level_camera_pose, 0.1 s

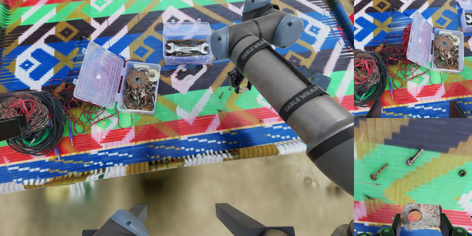R 279 662 329, 14 88 -46, 96 0 29, 53. L -325 320 92, -3 88 48, 100 2 2, 88. Camera 743, 1 96 29, 100 -1 0
R570666332514588454596500529053 L419580273497588548600502502088

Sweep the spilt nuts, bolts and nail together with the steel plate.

R561671332497591459600500493035
